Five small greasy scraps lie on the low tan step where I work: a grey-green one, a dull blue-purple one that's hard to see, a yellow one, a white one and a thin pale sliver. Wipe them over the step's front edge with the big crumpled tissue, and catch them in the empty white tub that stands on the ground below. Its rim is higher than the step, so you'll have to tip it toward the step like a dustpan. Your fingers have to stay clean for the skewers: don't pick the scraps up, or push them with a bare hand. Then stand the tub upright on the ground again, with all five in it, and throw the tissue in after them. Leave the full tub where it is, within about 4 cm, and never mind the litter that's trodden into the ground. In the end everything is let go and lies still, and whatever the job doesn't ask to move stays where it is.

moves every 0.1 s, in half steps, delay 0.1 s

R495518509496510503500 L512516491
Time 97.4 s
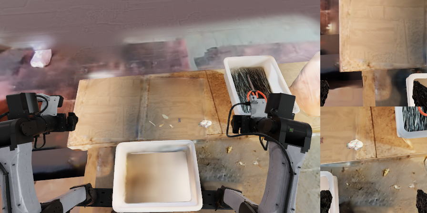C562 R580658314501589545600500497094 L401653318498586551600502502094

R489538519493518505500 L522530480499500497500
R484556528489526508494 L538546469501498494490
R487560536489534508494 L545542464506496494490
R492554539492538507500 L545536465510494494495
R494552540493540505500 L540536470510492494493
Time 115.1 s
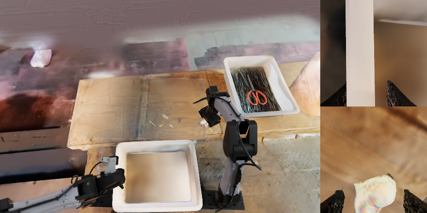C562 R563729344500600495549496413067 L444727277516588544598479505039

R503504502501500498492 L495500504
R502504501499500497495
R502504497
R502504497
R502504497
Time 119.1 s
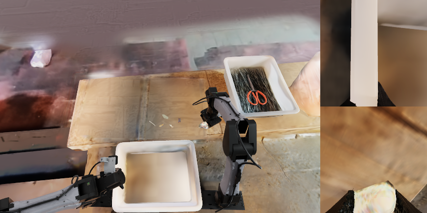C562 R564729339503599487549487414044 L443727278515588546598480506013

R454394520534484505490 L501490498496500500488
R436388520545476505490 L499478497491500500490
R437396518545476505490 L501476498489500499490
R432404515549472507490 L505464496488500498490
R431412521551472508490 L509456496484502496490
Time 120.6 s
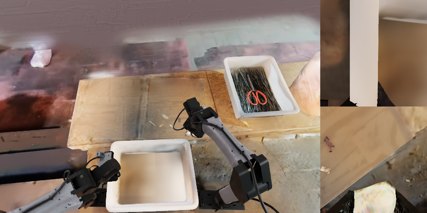C562 R537705324502598518581509442044 L437719278508595531599489510012

R457428536539488517490 L523440515483502481490
R470438541534494517490 L531436515474502481490
R473440540534496517490 L536430513467502477490
R473440540532496516490 L540432506461502476490
R473440540532496516490 L540436497459504475490
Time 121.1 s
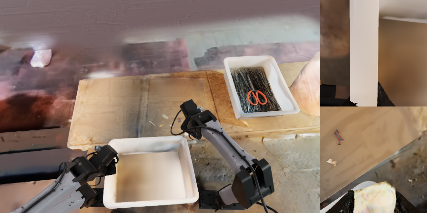C562 R534703323501597522584511447044 L435713280505599515598493516012

R474444538530496517490 L543444485457506474490
R477456533524496514490 L544450474454506472490
R481472526517498510490 L546458466452506471490
R485484519510498506490 L545462461448506471490
R489492512504500505490 L544470463448504471490
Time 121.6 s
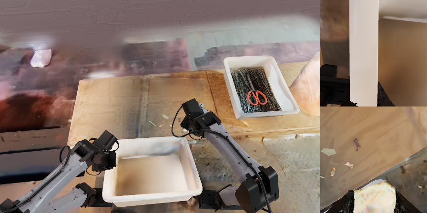C562 R532697327496594534584522450044 L437709280507599492598495520012

R493494508 L540476461445504472490
R495496504 L537482463443504475490
R495496504 L533486466440504476490
R496498503 L528486470447504480490
L520486472454502484490
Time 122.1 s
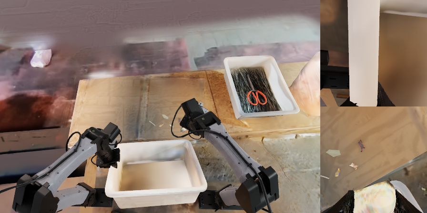C562 R531696328494593536584524451044 L442711280514593467597493521012

L514484476459500487490
R498504499 L510484478462500490490
R498504499 L507484488465498492490
R501504498 L506482494467498493490
R501506498 L502480508471496495490
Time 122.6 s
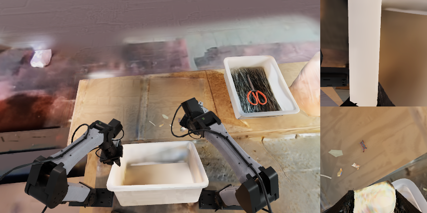C562 R530695329494593536584525451044 L444714282518588456597491521012

R502506497 L503478515474494497490
R502506497 L503480515479494497490
R501506498 L502480517483494497490
R501506498 L500482516486492497490
R501504498 L500482516486492497490
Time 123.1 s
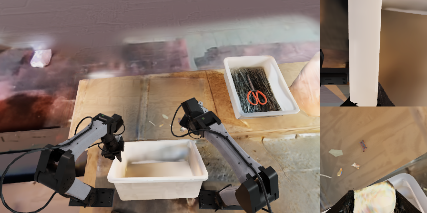C562 R530695329494593536584525451044 L445715286518585450597492521012

R502502497 L500482516488492498490
L500482521492492498490
L500484525495492497490
L500484530497492498490
L499486531497492498490
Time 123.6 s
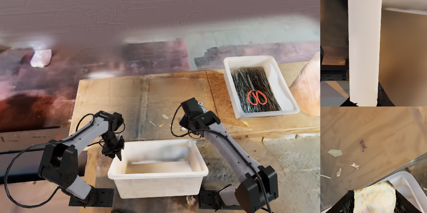C562 R530696329494593536583524451044 L445714287518582446597493522012

L499486531499494497490
L498488529502494497490
L499488527504494497490
L499490527504494497490
L499490527504494497490
L499490527504494497490
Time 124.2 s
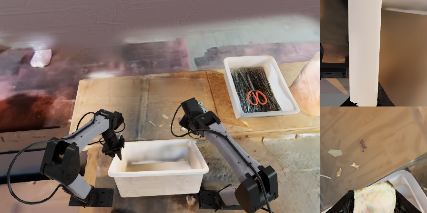C562 R530696329494593536583525451044 L445714288518581444597494523012

L500490525505494496490
L500492525506494497490
L500492525506496497490
L503494524506496497490
L504498521507498495490
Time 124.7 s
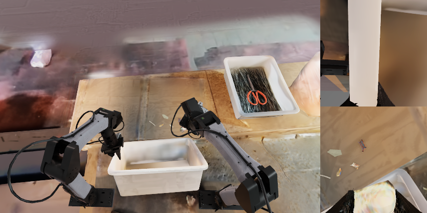C562 R530696328494593535583524450044 L444712289519580443597495525012

L504500521509498496490
L504500521510498494490
L505504524506498494490
L504506525502500492490
L505510528499500490490
L505514528497500489490
L506516526497500489490
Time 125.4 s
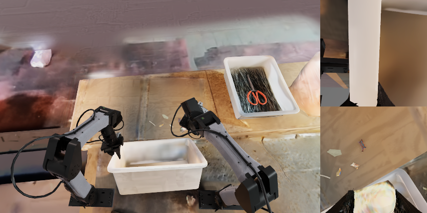C562 R530696328494593535583524450044 L444713289519577439597496525012

L509516525497502489490
L510512524501502489490
L510510519505502491490
L509508517508500490490
L509508517509500491490
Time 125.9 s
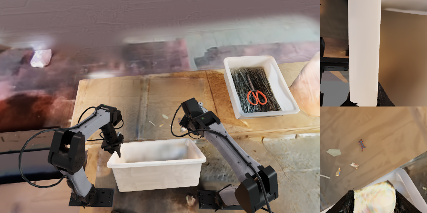C562 R530696328494593535583524450044 L443714291520573435597496525012

L509508517509500491490
L509508517509500491490
L509508517509500491490
L509508517509500491490
L509508517509500491490
L509508517509500491490
R502514522502508501490 L509508517509500491490
R502528542503516499490 L509508517509500491490
R501544564503524499490 L509508517509500491490
R500560587503530499490 L509508517509500491490
R501552597507532499490 L509508517509500491490
R502538611515536502490 L509508517509500491490
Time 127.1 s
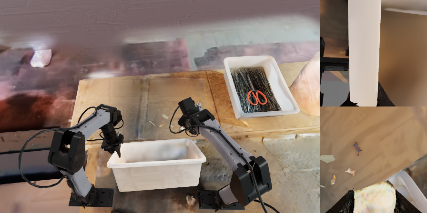C562 R530706333499595530578520441044 L443714291520573435597496525012

R503530618520538502490 L509508517509500491490
R503532614518536501490 L509508517509500491490
R505540610516538500490 L509508517509500491490
R509544608514538499490 L509508517509500491490
R511542604514536499490 L509508517509500491490
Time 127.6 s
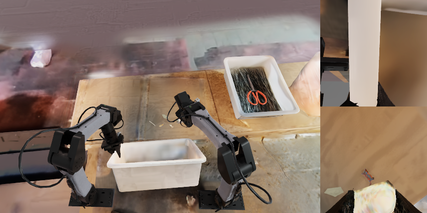C562 R529713346504594533567522429044 L443714291520573435597496525012

R514548602513538498490 L509508517508500493490
R518554599513538498490 L509508517508500493490
R517548585513534498490 L509508517509500491490
R516552557510524499490 L509508517508500493490
R514552533510516499490 L509508517508500493490
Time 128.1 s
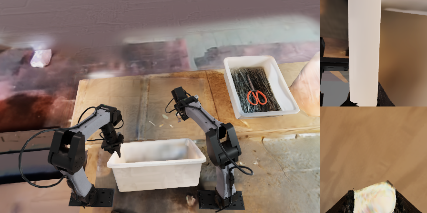C562 R530723359511593534553523419044 L443714291520573435597496525012

R508542507508510498490 L509508517509500491490
R506542481506508497490 L509506517509500491490
R501530453505506496490 L509508517508500493490
R493514434505504496490 L509508517508500493490
R490516428501502494490 L509508517508500493490
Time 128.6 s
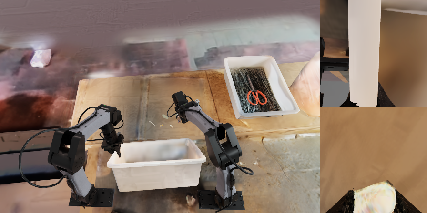C562 R530727354511592538549529417044 L443714291520573435597496525012

R487516424498502495490 L509508517508500493490
R491516422500504496490 L509508517508500493490
R493516425498504495490 L509508517508500493490
R494514421498504495490 L509508517508500493490
R493514423498504495490 L509508517508500493490
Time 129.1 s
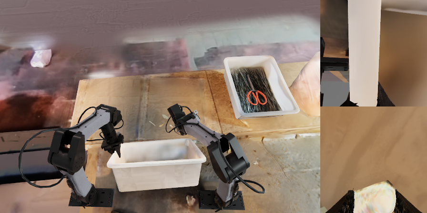C562 R526727340511592538549529418044 L443714291520573435597496525012

R496514425498504495490 L509508517508500493490
R495512422498504495490 L509508517508500493490
R495512419498504495490 L509508517508500493490
R496512425498504495490 L509508517508500493490
R502480451498506495490 L509508517508500493490
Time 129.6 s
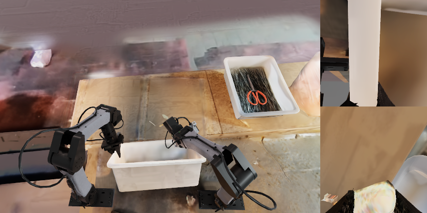C562 R523727324511592538550528418044 L443714291520573435597496525012

R509442484503508495490 L509508517508500493490
R512424502505508496490 L509508517508500493490
R503436540505506496490 L509508517508500493490
R499458568504504493490 L509508517508500493490
R500480578500502491490 L509508517508500493490
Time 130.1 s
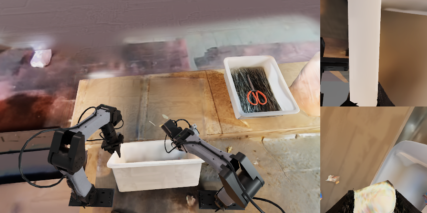C562 R520717322509591539548531418044 L443714291520573435597496525012

R506500584497502489490 L509508517508500493490
R505506585495498488490 L509508517508500493490
R502502579497496489490 L509508517508500493490
R499506584496496491490 L509508517508500493490
R498512586494496490490 L509508517508500493490
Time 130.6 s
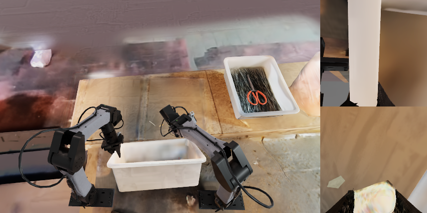C562 R519715337511591540546531417044 L443714291520573435597496525012

R501518576493496492490 L509508517508500493490
R506542567493496492490 L509508517508500493490
R510560560492496493490 L509508517508500493490
R509560551492496493490 L509508517508500493490
R505562532496496495490 L509508517508500493490
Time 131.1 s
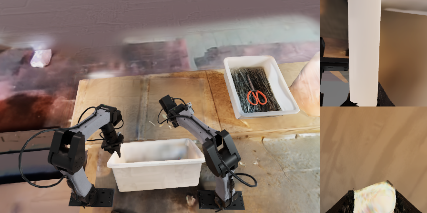C562 R519719349513591538547528416044 L443714291520573435597496525012

R499558518 L509508517508500493490
R491546495 L509508517508500493490
R491548470 L509508517508500493490
R487538445 L509508517508500493490
R476514432 L509508517508500493490
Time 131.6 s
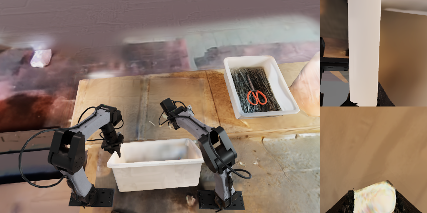C562 R520727348514592537547527416044 L443714291520573435597496525012

R479514427 L509508517508500493490
R485514423 L509508517508500493490
R490514423 L509508517508500493490
R494512428 L509508517508500493490
R493512423 L509508517508500493490
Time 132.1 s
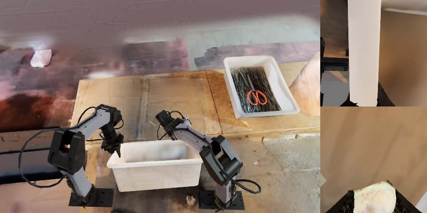C562 R515727333512592538549528418044 L443714291520573435597496525012

R494512421 L509508517508500493490
R497512427500504496490 L509508517508500493490
R503480454500504496490 L509508517508500493490
R507440488504506497490 L509508517508500493490
R510422506504508497490 L509508517508500493490
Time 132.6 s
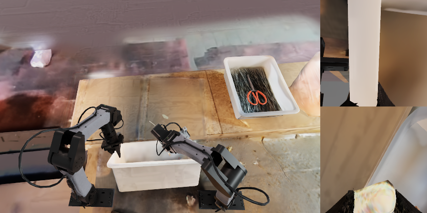C562 R512727318512592536550526418044 L443714291520573435597496525012

R501436539506498497490 L509508517508500493490
R496460569507488495490 L509508517508500493490
R497480588508480493490 L509508517508500493490
R502494579506482490490 L509508517508500493490
R493504583505478491490 L509508517508500493490
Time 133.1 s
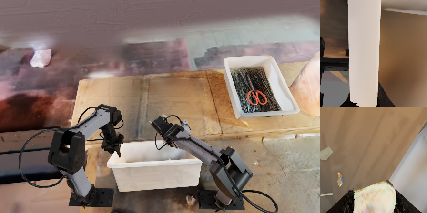C562 R512717327509591541553531421044 L443714291520573435597496525012

R482506591507474492490 L509508517508500493490
R476500608509470496490 L509508517508500493490
R478500593510474499490 L509508517508500493490
R476500592509472500490 L509508517508500493490
R473500597509472500490 L509508517508500493490
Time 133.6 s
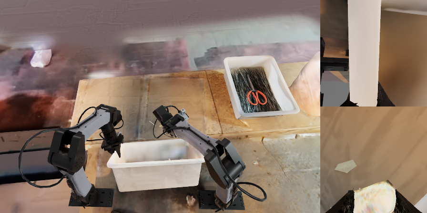C562 R510716339506590544562531428044 L443714291520573435597496525012

R469500613511470501490 L509508517508500493490
R476502597511474501490 L509508517508500493490
R478502593511472501490 L509508517508500493490
R475502598509470500490 L509508517508500493490
R471500614513470501490 L509508517508500493490
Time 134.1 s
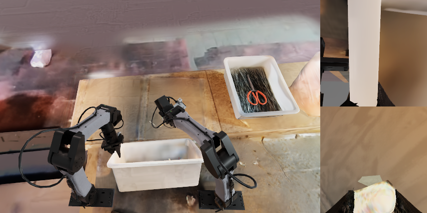C562 R507715354498588547572534439044 L443714291520573435597496525012

R476504597511474501490 L509508517508500493490
R479530582510474499490 L509508517508500493490
R477552579509472500490 L509508517508500493490
R474564584511472501490 L509508517508500493490
R483568564511478501490 L509508517508500493490
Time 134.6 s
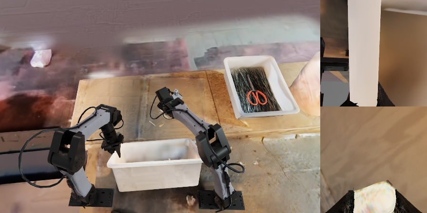C562 R504719366493587549579535450044 L443714291520573435597496525012

R489560544511486504490 L509508517508500493490
R495540513511490504490 L509506517508500493490
R505536487508492502490 L509508517508500493490
R515524460500494500490 L509508517508500493490
R527522435490496494490 L509508517508500493490
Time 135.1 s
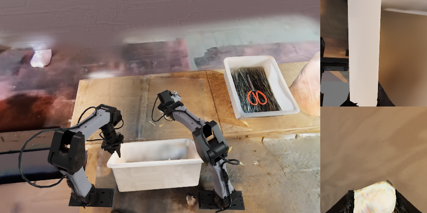C562 R504726368488585552581538455044 L443714291520573435597496525012

R527524435485496494490 L509508517508500493490
R526526425482496492490 L509508517508500493490
R526524416479496493490 L509508517508500493490
R522522419479498493490 L509506517508500493490
R524522412477498492490 L509508517508500493490
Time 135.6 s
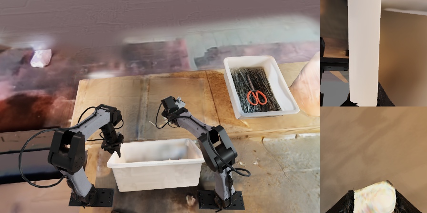C562 R510726354491588546582533454044 L443714291520573435597496525012

R526522407477500492490 L509508517508500493490
R526522412477500492490 L509508517508500493490
R528522408474500493490 L509508517508500493490
R530522409474500493490 L509508517508500493490
R530520414476500494490 L509508517508500493490
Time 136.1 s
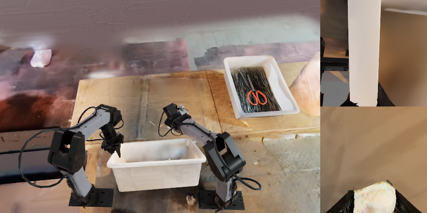C562 R514727342493592539583527451044 L443714291520573435597496525012

R531520407477500492490 L509506517508500493490
R530518405479500493490 L509508517508500493490
R527518410481500494490 L509508517508500493490
R519486437484500496490 L509508517508500493490
R509452468490502497490 L509506517508500493490
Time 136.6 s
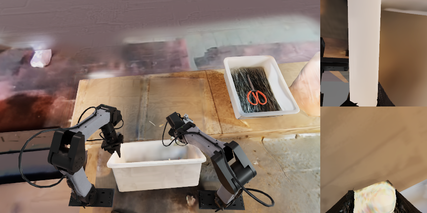C562 R520728324498596528584517449044 L443714291520573435597495525012

R500432491 L509508517508500493490
R495422502 L509508517508500493490
R494428503 L509508517508500493490
R496442500 L509506517508500493490
R497452498 L509506517508500493490
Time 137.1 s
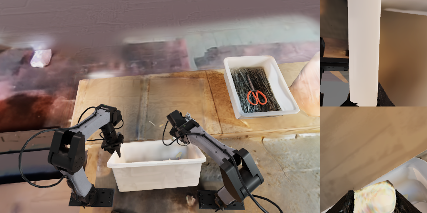C562 R520718323497596527584517448044 L443714291520573435597495525012

R497458501 L509508517508500493490
R495460502 L509508517508500493490
R494462503 L509508517508500493490
R493462505 L509506517508500493490
R493464508 L509508517508500493490
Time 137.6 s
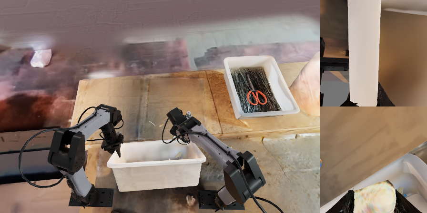C562 R521713322498597526584515448044 L443714291520573435597495525012

R493464508 L509508517508500493490
R492468510 L509508517508500493490
R493472508 L509508517508500493490
R492478510 L509508517508500493490
R492480510 L509506517508500493490
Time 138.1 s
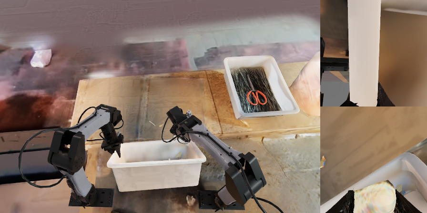C562 R521710322499597525584515448044 L443714291520573435597495525012

R492480510 L509506517508500493490
R491480511 L509508517508500493490
R492484510 L509508517508500493490
R495490504 L509506517508500493490
L509506517508500493490
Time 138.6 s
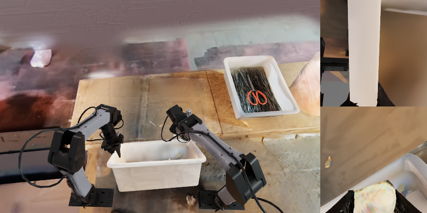C562 R520708323498596527584516448044 L443714291520573435597495525012

L509508517508500493490
L509508517508500493490
L509508517508500493490
L509508517508500493490
R483500511503494502490 L503504506508500493490
R469500519505488503490 L497502496508500493490
R450502532509482505490 L487502495508500493490
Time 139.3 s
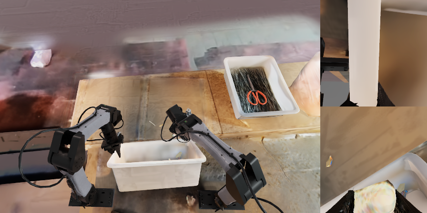C562 R519706324497596528584518449044 L443714291520573435597495525012

R444510535510478503490 L481502494508500493490
R443522537508478502490 L478498495508500493490
R455528532506480501490 L482494495507500495490
R459524532508482502490 L482494495507500495490
R462522531507484504490 L484494496507500495490
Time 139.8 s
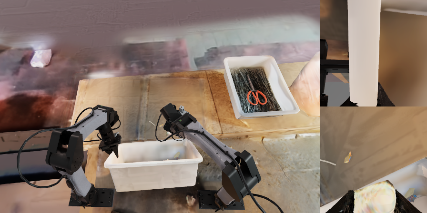C562 R511706327493595531588521457044 L440715291521573435597494525012

R460520530507484504490 L484494496507500495490
R464520528505486503490 L486494497507500495490
R468522525505486503490 L488494498507500495490
R472522521503488502490 L489496503507500495490
R478522520503490502490 L489498508507500495490
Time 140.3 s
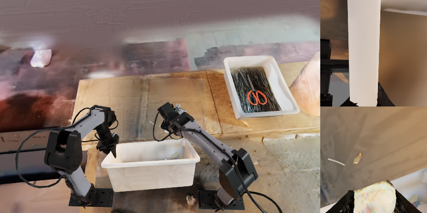C562 R508705330490594534589523462044 L437715291521573435597494525012

R481522517502492501490 L491498511507500495490
R482522515502492501490 L494500510507500495490
R482522515502492501490 L499500511509500496490
R483524514502492501490 L501500510509500496490
R486520513500494500490 L501500510509500496490
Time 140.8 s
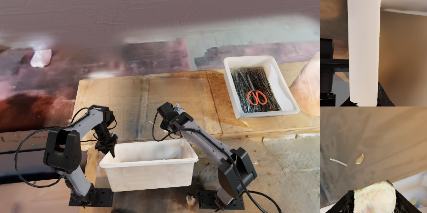C562 R506707331489593534590524464044 L436715291521573435597494525012

R491510509 L501500510509500496490
R495504504 L501500510509500496490
L501500510509500496490
L501500510509500496490
L501500510509500496490
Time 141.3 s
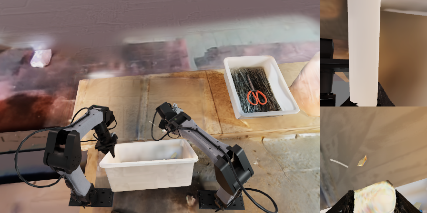C562 R505708332488593534591524466044 L436715291521573435597494525012

L501500510509500496490
R496508519500508500490 L501500510509500496490
R491516536502514501490 L501500510509500496490
R486528558502524501490 L501500510509500496490
R489538574502532501490 L501500510509500496490
R497530567503532499490 L501500510509500496490
